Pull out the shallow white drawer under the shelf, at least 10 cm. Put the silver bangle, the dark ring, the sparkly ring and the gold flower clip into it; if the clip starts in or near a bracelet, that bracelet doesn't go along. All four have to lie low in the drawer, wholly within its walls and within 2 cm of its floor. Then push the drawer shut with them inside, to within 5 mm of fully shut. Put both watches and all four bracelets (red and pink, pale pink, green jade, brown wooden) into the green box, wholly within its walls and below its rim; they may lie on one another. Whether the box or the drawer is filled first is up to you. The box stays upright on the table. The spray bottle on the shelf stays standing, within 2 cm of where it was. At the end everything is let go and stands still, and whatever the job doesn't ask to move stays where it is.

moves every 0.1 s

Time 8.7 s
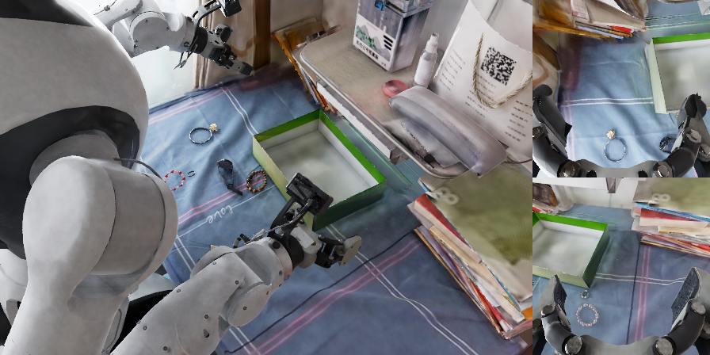C551 R533684374569526567570500428121e438658272 L487678485575556535542501409120e365664451

R496502505499498500460 L494504497499500501460
R493504509497496501460 L488508495499499503460
R486508518494492502460 L479514492498499505460
R482509525493489502469 L473518489497499506460
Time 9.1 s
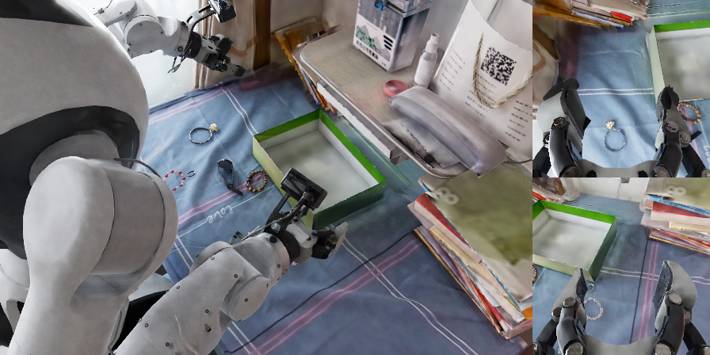C551 R529687378563532570575497434072e441659272 L482682483572561535543501410070e361663449

R480509529493487502481 L470521488496498507463
R480510529492487502492 L470521488496498507477
R479511529492487502500 L470521488497498506492
R479510529492487502500 L470521488497498507500
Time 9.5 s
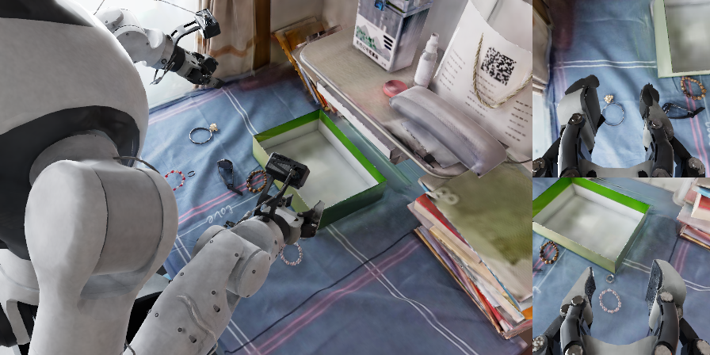C551 R520692389549543576586493449059e449663274 L470691477565569533545500411041e353660445

R480510528492487502500 L470522489496498507500
R480510528492488502500 L471521489496498507500
R480511529492488502500 L470522489496498507500
R480510530492487502500 L471522489497498507500
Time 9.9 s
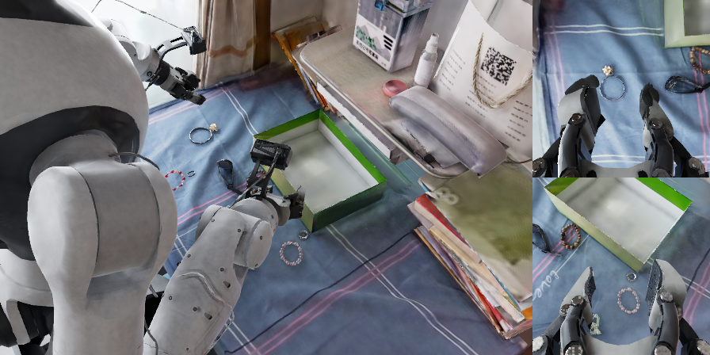C551 R511697399533554577594491466059e458669280 L459699472557576530548499412041e346656441

R481509529493487502500 L474520491497498507500
R481509529493488503500 L478517492497499506500
R480510529493489503500 L485512496498499504500
R480510530494489502500 L490508497499499503500
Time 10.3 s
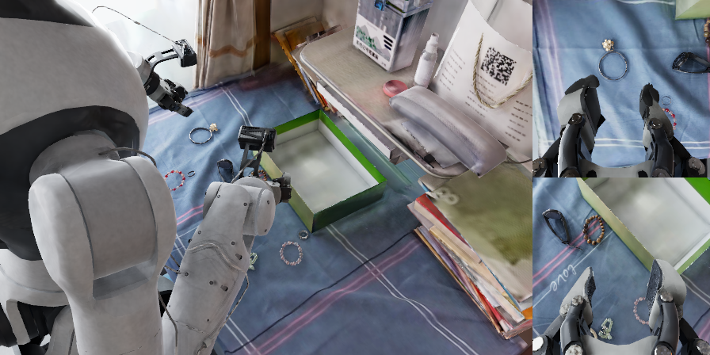C551 R503702410518564575598491483059e465675290 L452705469551581528549499413041e342653438

R480511529494490502500 L492506498
R480512529494491502500 L492507497499500502500
R479513529495491502500 L492507497499500503500
R480514528495491502500 L492506498499499503500
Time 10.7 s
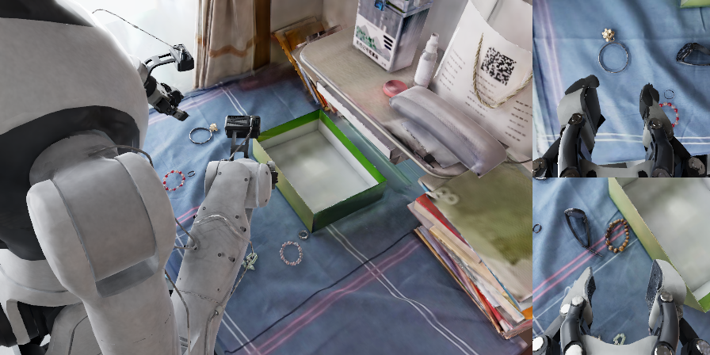C551 R495708420507570571600493497059e469679303 L449707468549583528550500413041e340652438

R481514527495492502500 L492506498
R480513528496492502500 L492507497499499502500
R479514528495492501500 L491507497498499502500
R480514527495492501500 L492507498499499502500
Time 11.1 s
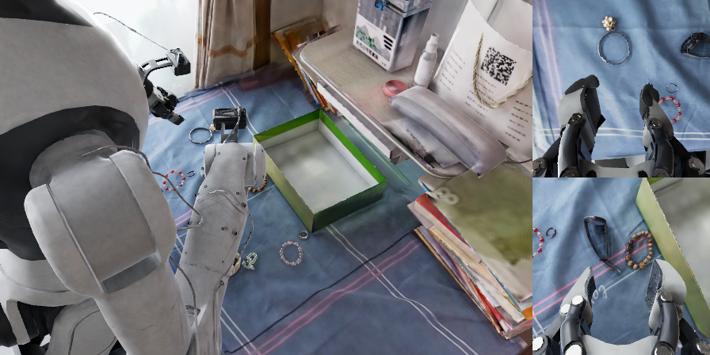C551 R486714431498575566600496508059e471680314 L446710467546585527551500414041e339651437

R488507518497495501500 L495504499
R492506513498496501500 L498502499
R490507514497496501500
R489506513497496501500
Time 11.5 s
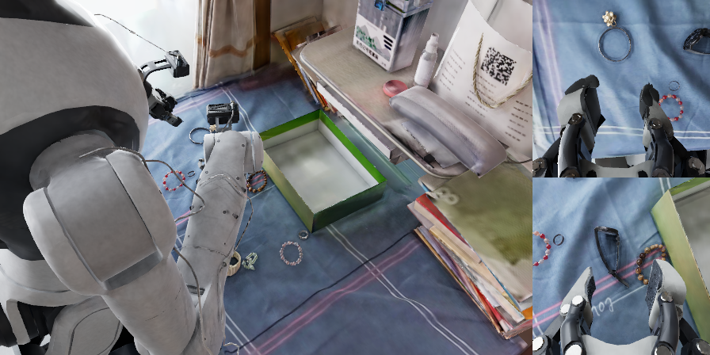C551 R482717436493578562599497514059e472681322 L445711467546585527551500414041e339651436

R492503510499497501500
R494504508499498501500
R494504508499498501500
R494503508499497500500
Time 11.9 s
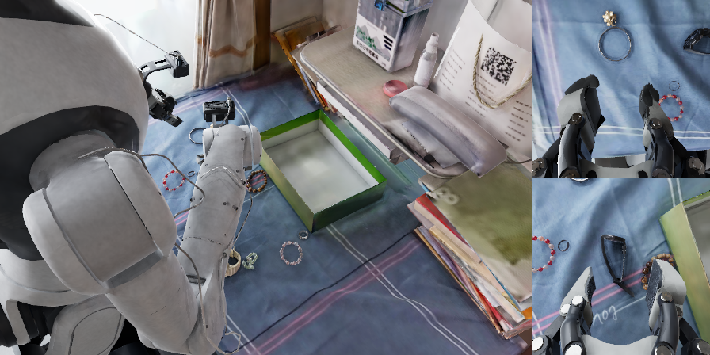C551 R480718439491579561599499517059e472680325 L445711467546585527551500414041e339651436

R494503507498497500500
R496502505
R496501505
R496502505500499501500
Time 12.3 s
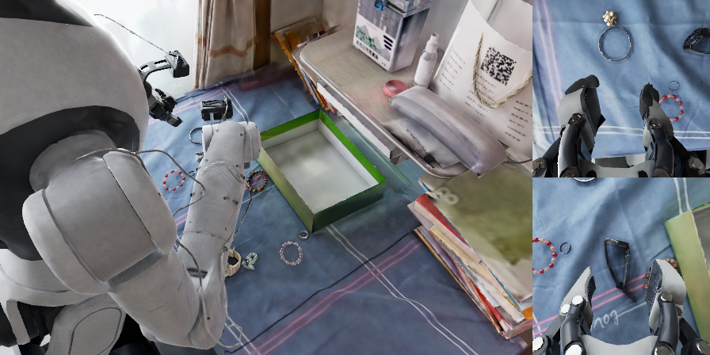C551 R478719441489580559598499519059e472680328 L445711467546585527551500414041e339651436

R495502505500498501500
R496502505
R495502506499498500500
R496502506
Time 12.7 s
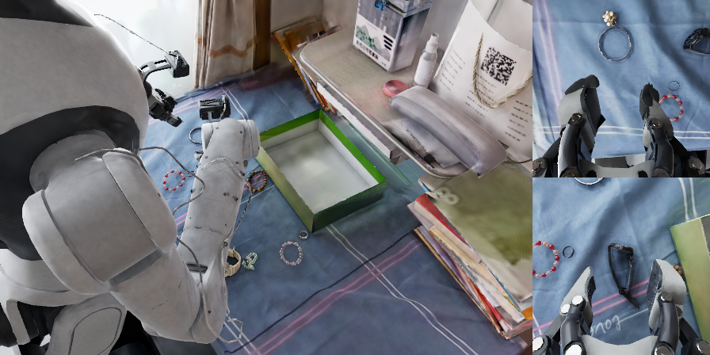C551 R477721443488580558598500521059e472680330 L445711467546585527551500414041e339651436

R498501503
hold
hold
hold
R499503504498500500500
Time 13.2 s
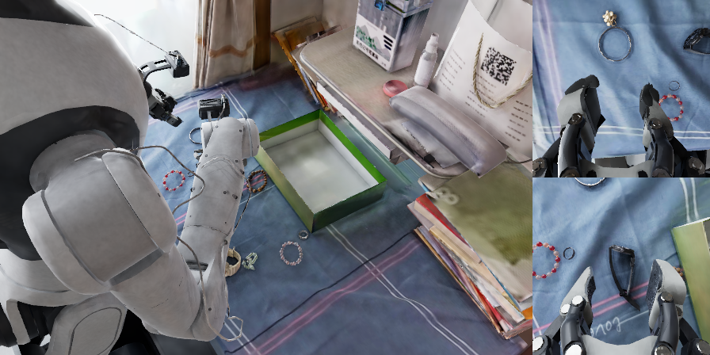C551 R476721443487581557598500522059e472680331 L445711467546585527551500414041e339651436

R498506508497500500500
R498514508497500499500
R499521504
R499523501
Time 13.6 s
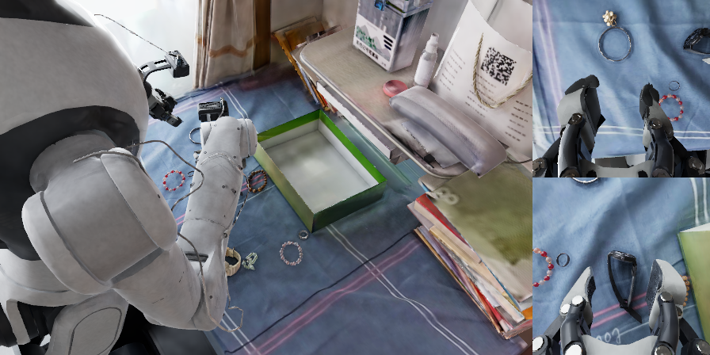C551 R476727446488583555598500522059e472679334 L445711467546585527551500414041e339651436

R500520500
R500516499
R499513499
R500509499
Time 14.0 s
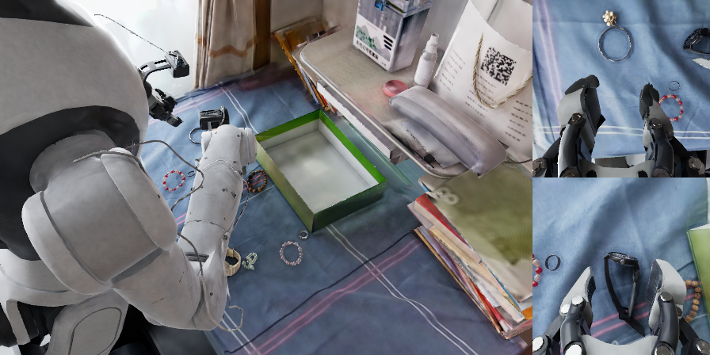C551 R476733446488583555598500521059e472679334 L445711467546585527551500414041e339651436

R500507499
R500503499500500500460
R500501499500500500460
R500500500500500500460
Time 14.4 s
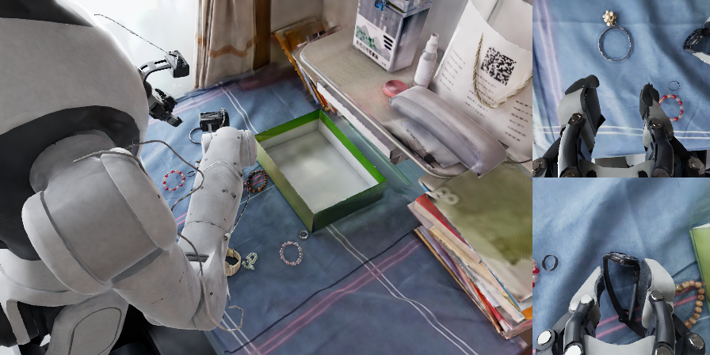C551 R476734446488583555598500521038e472679334 L445711467546585527551500414041e339651436

R500500500500500500463
R500500499500500500463
R500500499500500500463
R500494499
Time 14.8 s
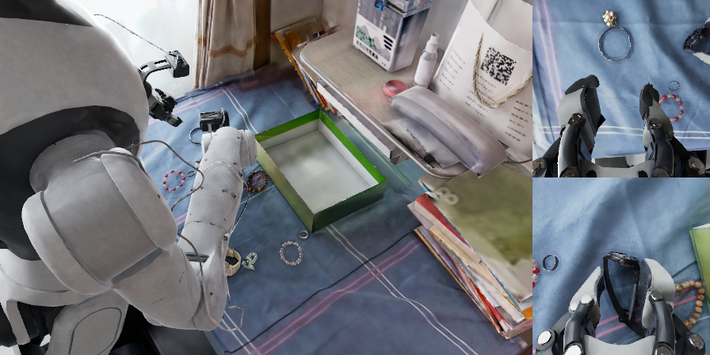C551 R476733446488583555598500521038e472679334 L445711467546585527551500414041e339651436

R500488499
R500473498
R501462496502500501490
R501464497504500501490
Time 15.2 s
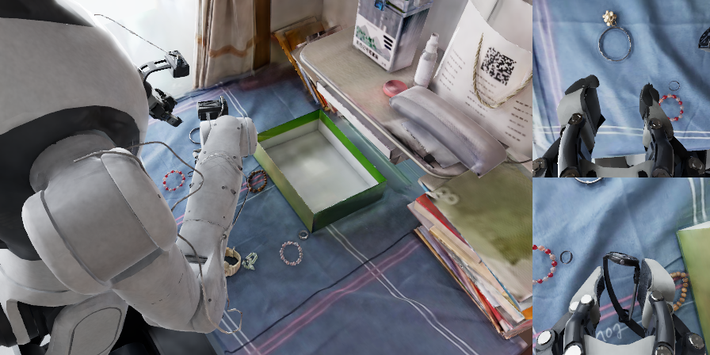C551 R476722445488582556598500522038e471679333 L445711467546585527551500414041e339651436

R502474496503500501490
R500487497
R501495499
hold
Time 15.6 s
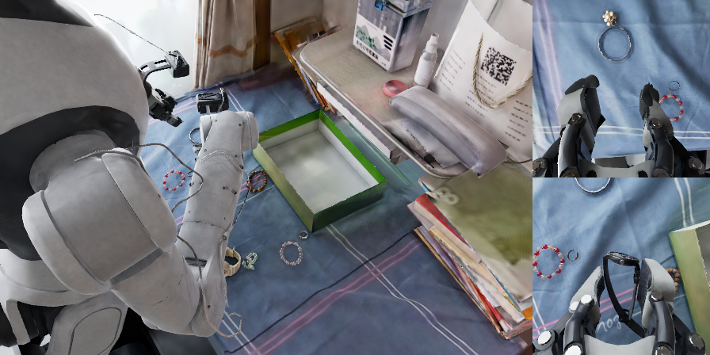C551 R476718444487581558598500522038e471680332 L445711467546585527551500414041e339651436

hold
R502494500501503500490
R503487501501505500490
R511478504502509500490 L499502495499500501485
R518471507504513500490 L498505490499500501485
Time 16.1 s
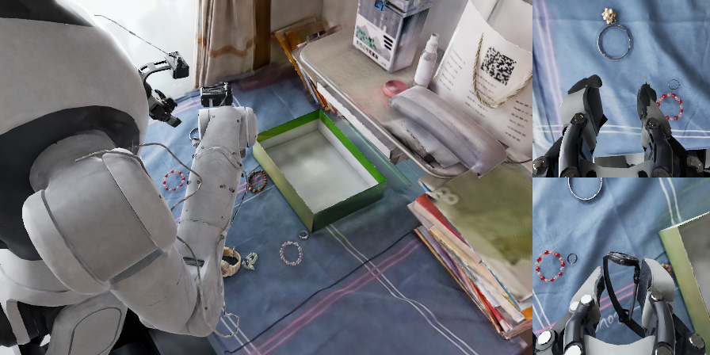C551 R479712445493580560599500512038e470680333 L444711466545585527551500414032e339651436

R514478506503510500490 L499504491499501501490
R517485507502509500490 L497508483498501502500
R527487510502512500490 L495513474498500503500
R535490513503512499490e510496510 L494517468497500504500
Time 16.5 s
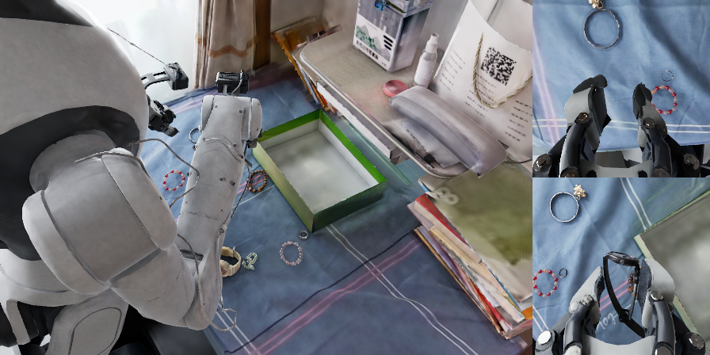C551 R488705448502578563600500497038e470679336 L443715458542587525551500414026e339652434

R535495513503510499490e512496510 L494519467497501504500
R536499512502510500490 L496516476498501502500
R536499512502510500490 L497512482499500501500
R535502513502509499490 L497509489
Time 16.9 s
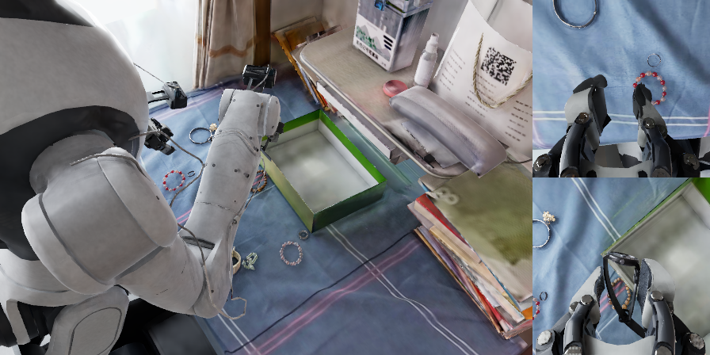C551 R501705453511575565599500483038e474677340 L442721450540589523551500414026e339653431

R535506513502509500490 L498508490499500501500
R531514513500506500490 L498507492
R529519513499504500490 L498506493499500501500
R524524512 L498507493
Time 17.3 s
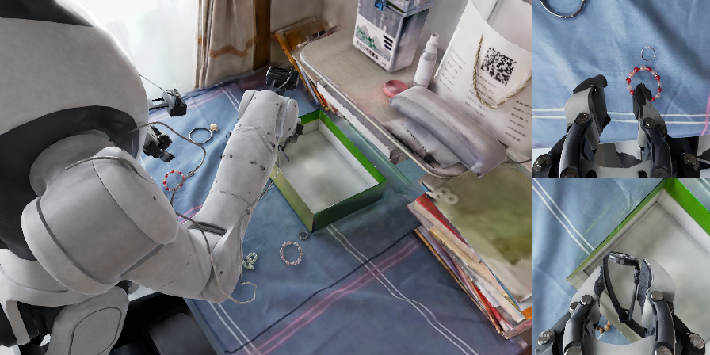C551 R513712459516575564597500476038e477675346 L441723446539589522551499414026e339653430

R520527511498501501490 L498507493
R511517506 L499504495
R506513504498500500490 L498505495499500501500
R504515505499500500490 L498506495
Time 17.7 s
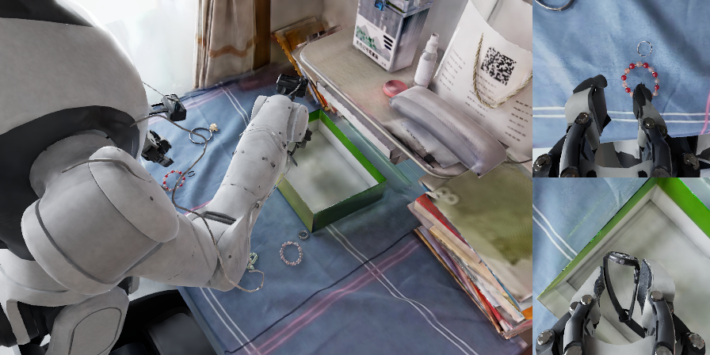C551 R518719461516577562597500475038e480672349 L441725444539590522551499414026e339654429

R503516502498500501490 L498507494
R502512501498500500490 L499506493
R501508502498500500490 L498504495
R500509502497500501490 L499502498
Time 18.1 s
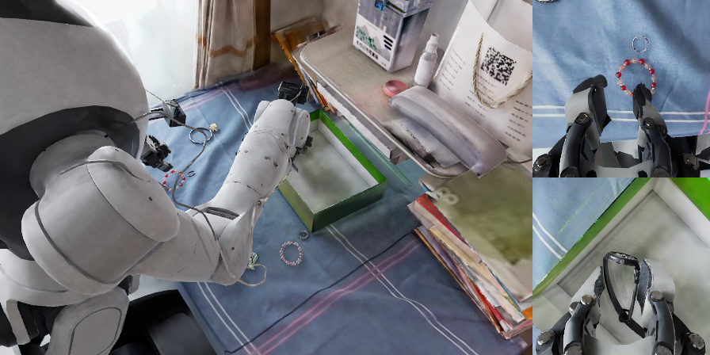C551 R518725461515579559597500475038e481671351 L441727442539590522551499414026e339654428

R500508502497500501490
R500508501497500501490e508494505
R500505501e508496502
R502505500497500499490
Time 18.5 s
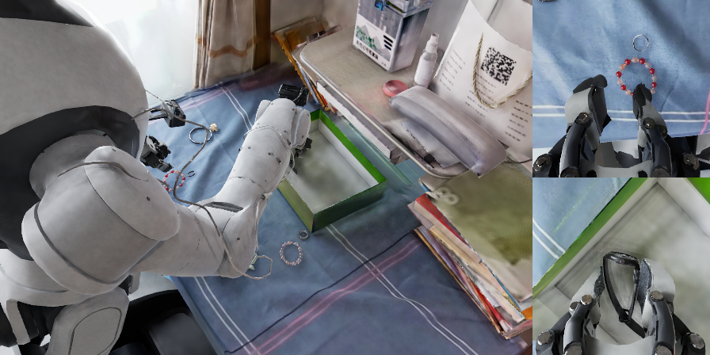C551 R518728461514581556597500475038e482670353 L441727442538590522551499414026e339654428

R502506500497500500490
R500505501497500501490
R500505501497500501490
R500505502497500501490
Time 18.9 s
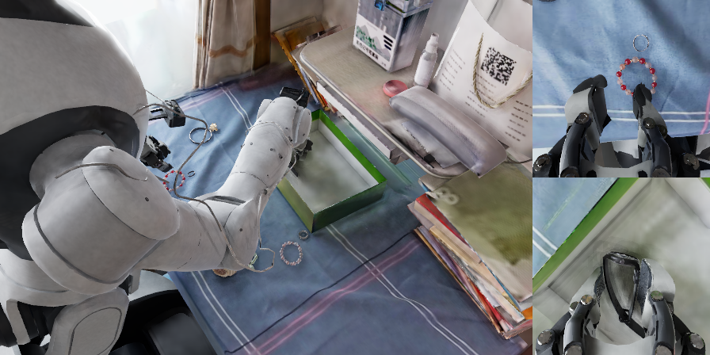C551 R519730461514584553597500475038e483668355 L441727442538590522551499414026e339654428

R500504501
R499501501499500500515
R499500501500500500515
R500499502500500500514
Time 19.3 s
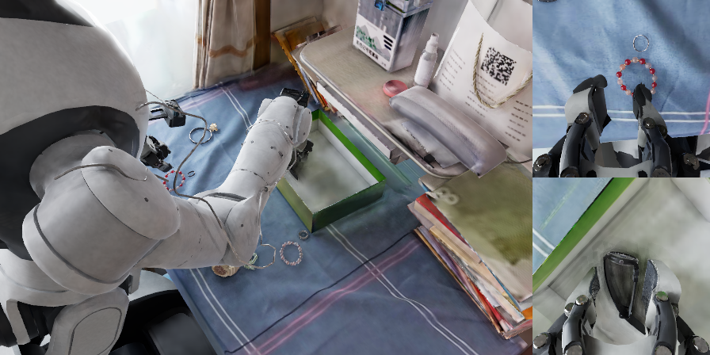C551 R518731461513585551597500475050e484667356 L441727442538590522551499414026e339654428

Re505498500
Re505498499
hold
hold
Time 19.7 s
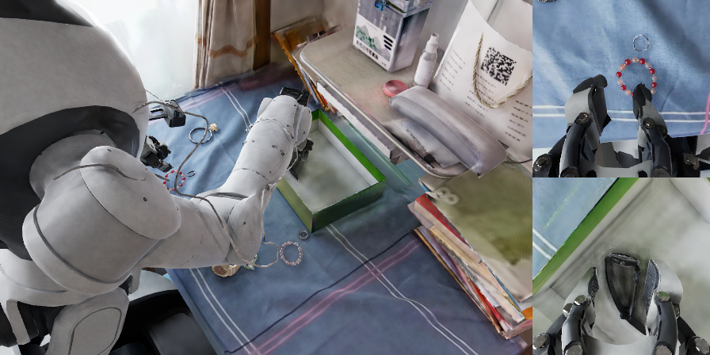C551 R518731462513585551597500475052e485667356 L441727442538590522551499414026e340654428

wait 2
R500495500502500499500 L501505502499500502500
R500489500505500498500 L503510503499500503500
R498477499508500498500 L504513503
R497469498509500498500 L503514502499500501500
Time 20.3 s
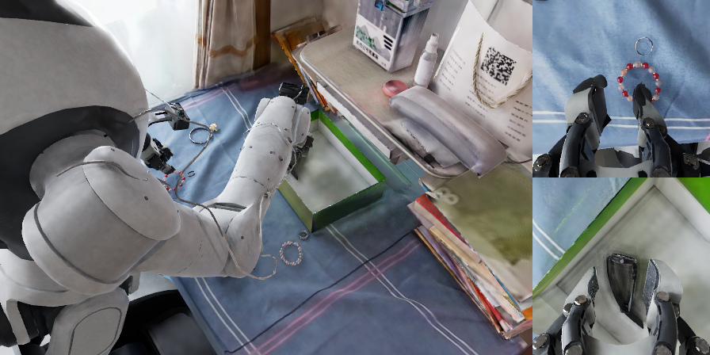C551 R518724462515580558597500475052e484670351 L441731443536591521551499414026e342656428

R497470499508500498500 L501512501
R490472494505500499500 L502509502
R484471490 L501508501
R481469489503499499500 L500507499
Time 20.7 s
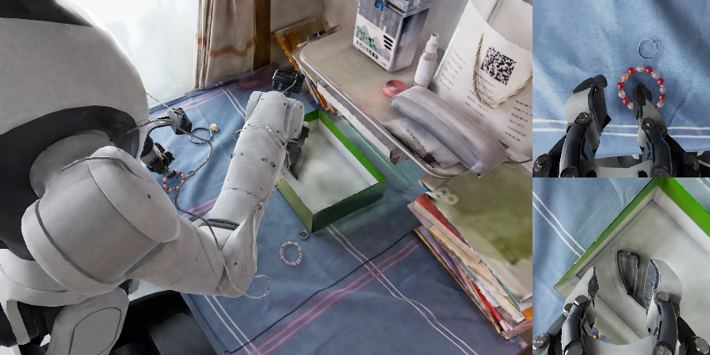C551 R514712459516576563597500475052e482673345 L442735444535591520551499414026e343658428

R488479493 L500505499
R491487483500500500474 L500504499
R492487473498501500474 L500503500
R495491481500500500483 L500502500
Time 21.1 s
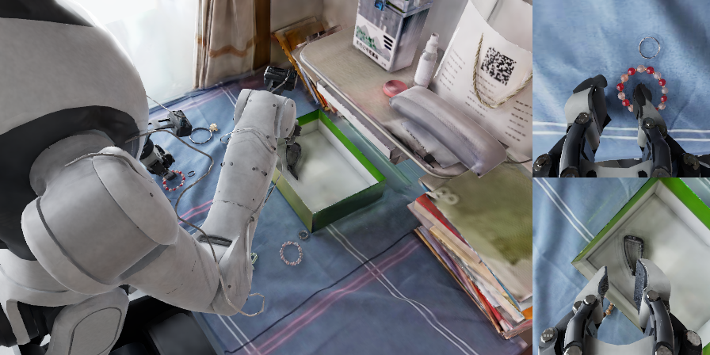C551 R511706452516576563597500475028e481676339 L442736444535591520551499414026e344658427

R500497479499500500500 L501501500500501501474
R503501469497500501500 L501500500500501500474
R504502463497501501500 L501499500501500500486
R505503463497501501500 L499500500500500500493
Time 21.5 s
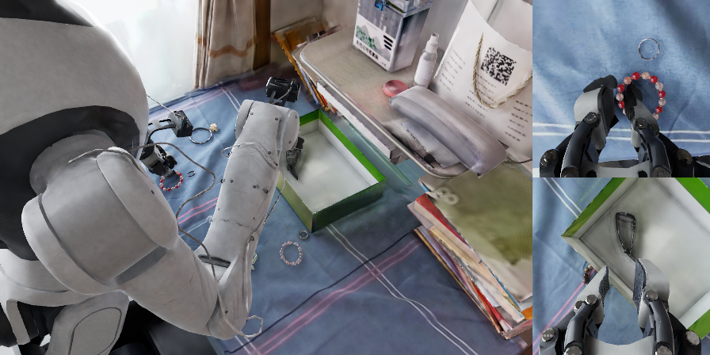C551 R512706440516578561597500475027e481678330 L442736444535592520551499414007e344658428

R504504463496500501500 L499500499500500500493
R505504462496500501500 L499500500500500500493
R504503463496500501500 L499494501
R505503463496501501500e507497469 L499489500
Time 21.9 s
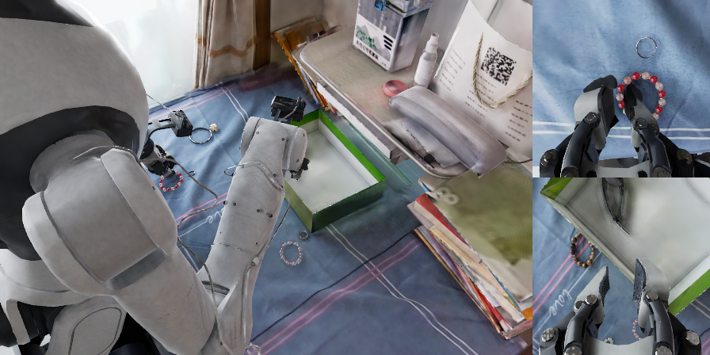C551 R514707426515582556597500475027e481678320 L442735443535592519551499414007e343658428

R505503463497501501500e509495467 L498476500501500499493
R506504462496500500500 L495467499502500498493
R503503476 L497476500
R502502477498500501500 L496484499
